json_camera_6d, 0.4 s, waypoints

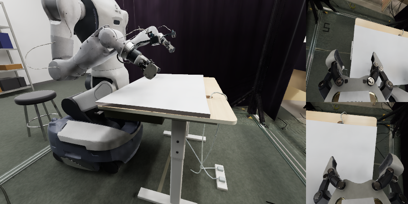R 27 -121 583, 82 57 8, -16 34 -93, 126. L 184 -466 1204, 74 67 -8, -21 11 -97, 91. Camera 222, -2 -93 -36
{"right": {"position": [0.027, -0.121, 0.583], "rotation": [0.557, -0.743, -0.369, -0.155, 0.344, -0.926], "gripper": 0.126}, "left": {"position": [0.184, -0.466, 1.204], "rotation": [0.643, -0.732, -0.224, -0.210, 0.113, -0.971], "gripper": 0.091}}

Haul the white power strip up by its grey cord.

{"right": {"position": [0.027, -0.121, 0.583], "rotation": [0.557, -0.743, -0.369, -0.155, 0.344, -0.926], "gripper": 0.126}, "left": {"position": [0.173, -0.455, 1.258], "rotation": [0.672, -0.737, -0.076, -0.083, 0.027, -0.996], "gripper": 0.090}}
